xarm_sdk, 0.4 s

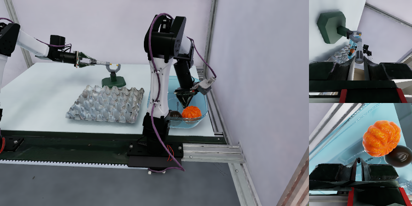R 243 -432 41, -25 -34 -91, -80 60 -1, 12. L 468 45 144, 29 -92 -26, 34 -15 93, 24. Camera -552 -333 565, 84 5 -55, 5 -100 0
right.set_servo_cartesian([242.7, -431.9, 40.7, -179.5, -24.8, -127.1])
right.set_gripper_position(114)
left.set_servo_cartesian([468.3, 44.8, 144.2, 105.4, 15.6, 21.9])
left.set_gripper_position(233)

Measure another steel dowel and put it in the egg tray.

right.set_servo_cartesian([298.0, -353.2, 130.8, -172.2, -17.3, -117.3])
right.set_gripper_position(0)
left.set_servo_cartesian([468.5, 44.8, 144.2, 105.5, 15.6, 22.0])
left.set_gripper_position(0)
